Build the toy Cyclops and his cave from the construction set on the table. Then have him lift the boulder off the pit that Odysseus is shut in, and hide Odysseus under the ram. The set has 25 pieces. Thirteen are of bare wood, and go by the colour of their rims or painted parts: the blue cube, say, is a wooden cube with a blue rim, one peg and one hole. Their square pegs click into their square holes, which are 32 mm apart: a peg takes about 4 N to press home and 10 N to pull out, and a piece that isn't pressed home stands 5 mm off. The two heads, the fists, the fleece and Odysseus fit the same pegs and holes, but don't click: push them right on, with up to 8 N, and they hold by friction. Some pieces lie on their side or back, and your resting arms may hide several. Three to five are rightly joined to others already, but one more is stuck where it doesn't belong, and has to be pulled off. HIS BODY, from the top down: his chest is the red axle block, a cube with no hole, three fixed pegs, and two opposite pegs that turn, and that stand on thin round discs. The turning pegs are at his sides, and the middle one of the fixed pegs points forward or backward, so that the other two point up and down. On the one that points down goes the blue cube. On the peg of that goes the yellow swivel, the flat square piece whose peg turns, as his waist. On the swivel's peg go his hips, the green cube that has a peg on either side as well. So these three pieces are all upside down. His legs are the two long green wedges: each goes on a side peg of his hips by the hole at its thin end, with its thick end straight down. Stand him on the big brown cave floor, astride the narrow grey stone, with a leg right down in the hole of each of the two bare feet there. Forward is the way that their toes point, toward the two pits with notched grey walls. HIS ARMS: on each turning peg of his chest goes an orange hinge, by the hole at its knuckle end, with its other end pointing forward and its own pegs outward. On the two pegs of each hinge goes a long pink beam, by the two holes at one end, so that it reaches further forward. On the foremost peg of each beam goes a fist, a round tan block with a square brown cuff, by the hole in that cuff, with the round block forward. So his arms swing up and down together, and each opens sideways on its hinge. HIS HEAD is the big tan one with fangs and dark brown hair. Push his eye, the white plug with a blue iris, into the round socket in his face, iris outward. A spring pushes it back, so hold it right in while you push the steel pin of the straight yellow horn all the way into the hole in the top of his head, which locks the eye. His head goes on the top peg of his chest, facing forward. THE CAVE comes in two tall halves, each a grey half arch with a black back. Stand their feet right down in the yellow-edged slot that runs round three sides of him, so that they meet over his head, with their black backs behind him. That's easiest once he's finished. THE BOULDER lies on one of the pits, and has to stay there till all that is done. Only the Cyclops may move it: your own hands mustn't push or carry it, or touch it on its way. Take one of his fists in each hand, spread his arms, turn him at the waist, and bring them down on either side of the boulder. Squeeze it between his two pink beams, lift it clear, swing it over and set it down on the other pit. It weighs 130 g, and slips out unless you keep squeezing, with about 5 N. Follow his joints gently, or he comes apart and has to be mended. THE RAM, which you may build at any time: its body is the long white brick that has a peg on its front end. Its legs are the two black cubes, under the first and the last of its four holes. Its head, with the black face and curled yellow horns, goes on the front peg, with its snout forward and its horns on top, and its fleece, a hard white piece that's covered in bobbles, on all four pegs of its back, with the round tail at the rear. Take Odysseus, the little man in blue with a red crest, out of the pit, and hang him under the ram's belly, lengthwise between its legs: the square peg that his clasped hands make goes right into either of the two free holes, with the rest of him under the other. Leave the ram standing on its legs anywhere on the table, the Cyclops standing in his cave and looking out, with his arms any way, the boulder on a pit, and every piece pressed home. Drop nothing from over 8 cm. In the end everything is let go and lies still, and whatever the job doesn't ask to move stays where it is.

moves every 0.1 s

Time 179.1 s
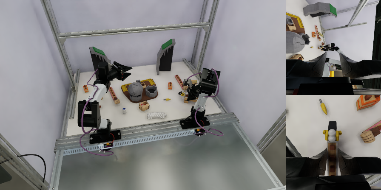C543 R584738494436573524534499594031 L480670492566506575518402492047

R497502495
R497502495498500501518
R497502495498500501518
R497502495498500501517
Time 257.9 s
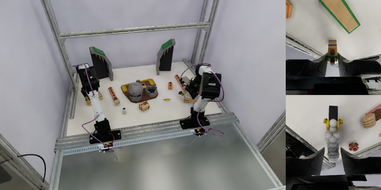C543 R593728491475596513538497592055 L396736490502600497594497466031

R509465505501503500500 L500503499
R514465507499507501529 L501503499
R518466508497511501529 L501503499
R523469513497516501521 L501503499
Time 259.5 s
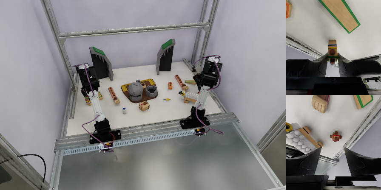C543 R613726510482596521578501562083 L396736490502600497594497466031

R509518505501507498500 L501503499
R509517503500507499500 L501503499
R508515503500506499500 L501503499
R508514502500506499500 L501503499
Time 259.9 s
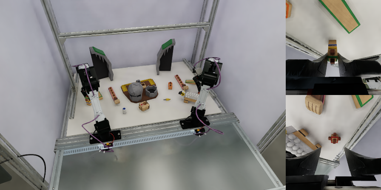C543 R614729511483596522580500560083 L396736490502600497594497466031

R508514502500506499500 L501503499
R507514501499505499500 L501502499
R507511501499505499500 L501502499
R506509500499504499500 L501503499
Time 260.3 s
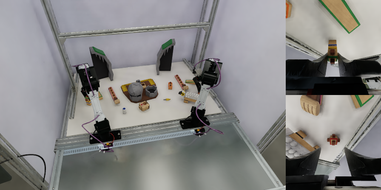C543 R614732513483596523581500558083 L396736490502600497594497466031

R506506498499504499500 L501503499
R505505497499504499500 L501503499
R505506497499504499500 L501503499
R505506497499504499500 L501503499
R505505497499504499500 L501503499
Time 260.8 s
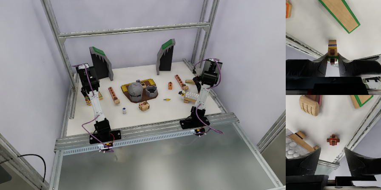C543 R614732513483596523581500558083 L396736490502600497594497466031

R505505497499503499500 L501503499
R505505497499503499500 L501503499
R505505497499503499500 L501503499
R505505497499503499500 L501503499
R505505497499503499500 L501502499
R505504497499503499500 L501503499
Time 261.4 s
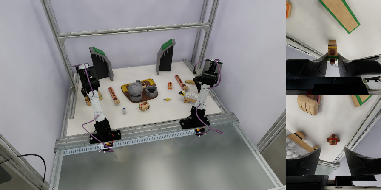C543 R615733512484596523582500557083 L396736490502600497594497466031

R503503498 L501503499
R502502499 L501503499
L501503499
L501503499
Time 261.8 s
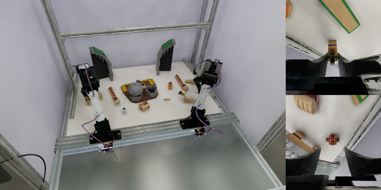C543 R616733512485596523583500556083 L396736490502600497594497466031

L501503499
R500507501 L501503499
R499513501501501500500 L501502499
R498518502 L501503499
R499519503 L501503499
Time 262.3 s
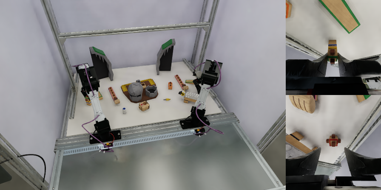C543 R615737511485596522583501555083 L396736490502600497594497466031

R500512506503500500500 L501503499
R500511508 L501502499
R499509507 L501503499
R498510507 L501503499
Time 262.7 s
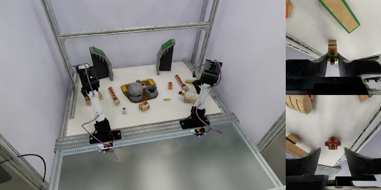C543 R615741512485596523583499555083 L396736490502600497594497466031

R498507505 L501503499
R498506505 L501503499
R497506505 L501503499
R497508505 L501503499
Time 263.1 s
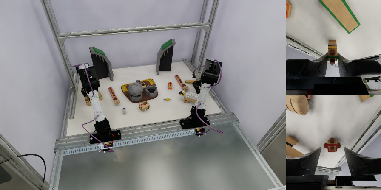C543 R616743512486596524584499555083 L396736490502600497594497466031

R496509504 L501503499
R496506504 L501503499
R496503504 L501503499
R497500504 L501503499
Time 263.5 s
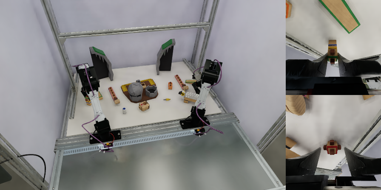C543 R616745512485596524584499554083 L396736490502600497594497466031

R497500503 L501503499
R497500503 L501503499
R497500502 L501503499
R496500502 L501503499
R496500502 L501503499
R496500502 L501503499
R496500502 L501503499
R496500502 L501502499
R497500502 L501502499
R497500501 L501503499
R497500501 L501503499
R496500502498498500500 L501503499
R494500502496498499500 L501502499
R494499502496498499500 L501503499
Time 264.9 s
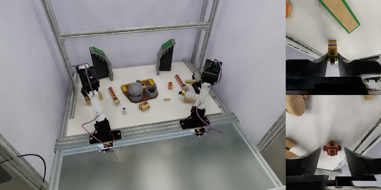C543 R615747512486596522584500555083 L396736490502600497594497466031

R496497503497498499500 L501503499
R499494504 L501503499
R500494505 L501503499
R500494505 L501502499
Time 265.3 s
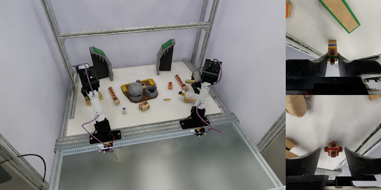C543 R615747512486597521583500555083 L396736490502600497594497466031

R500494505 L501502499
R500494505 L501503499
R500494505 L501503499
R499494504 L501503499
R499496503 L501503499
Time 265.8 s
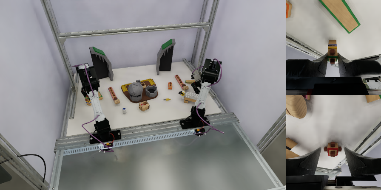C543 R615746513486597520583500556083 L396736490502600497594497466031

R499498501 L501503499
L501502499
R500498501 L501502499
R500498501 L501503499
R500498501 L501503499
R500498501 L501503499
R500498502 L501503499
R500498502 L501503499
R500498502 L501502499
R501498501 L501503499
L501503499
L501503499
L501503499
L501503499
L501502499
L501503499
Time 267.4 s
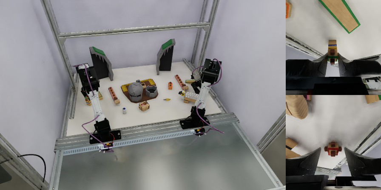C543 R614746513486597520583501556083 L396736490502600497594497466031

R500499501501500500460 L501502499
R500499501501500500460 L501502499
R500499501501500500460 L501503499
R500499500501500500460 L501503499
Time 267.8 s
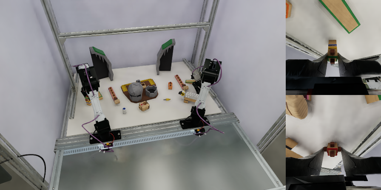C543 R614746513486597520583501556057 L396736490502600497594497466031

R500499500501500500460 L501503499
R500499500501500500460 L501502499
L501503499
L501503499
L501503499
L501503499
L501503499
L501502499
L501502499
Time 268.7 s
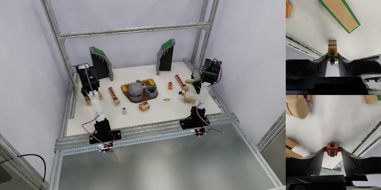C543 R614746513486597520583500556057 L396736490502600497594497466031

L501503499
L501503499
R499502499 L501503499
R499502499 L501502499
R499502499 L501502499
R499502498 L501503499
R497491499 L504492500
R495480499500498500490 L507482500501500498490
R488470500502494500490 L516472501503499495490
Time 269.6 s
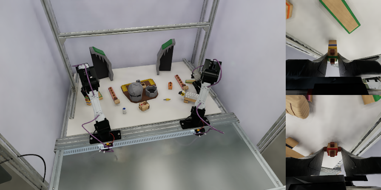C543 R614743513486597521583499556057 L396735490502600497594497466031

R482462502504491500490 L525463501506499492490
R472459505507486499490 L539455503510498488490
R465461504509482500490 L551448504514497485490
R459463503510478500490 L560442504517496482490
